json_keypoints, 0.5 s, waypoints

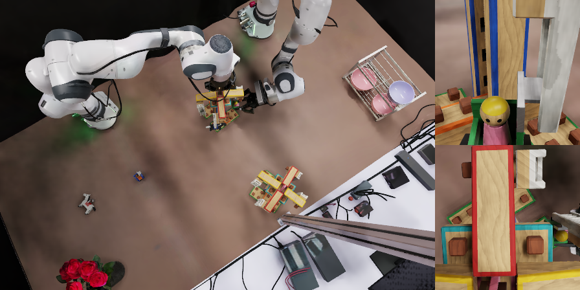R 314 31 286, 0 0 -100, 44 90 0, 6. L 346 117 77, -38 -82 -42, -91 41 2, 35. Camera 724 -233 1329, -19 12 -97, 53 85 0
{"right": {"points": [313.6, 31.1, 406.3, 307.9, 19.8, 286.3, 319.3, 43.1, 286.4]}, "left": {"points": [392.1, 216.3, 127.2, 321.4, 128.5, 77.8, 371.2, 106.1, 76.5]}}

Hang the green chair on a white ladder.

{"right": {"points": [313.6, 31.3, 406.3, 309.2, 22.6, 286.3, 318.0, 40.6, 286.3]}, "left": {"points": [389.1, 217.3, 128.3, 334.0, 122.7, 78.3, 352.5, 114.2, 78.0]}}
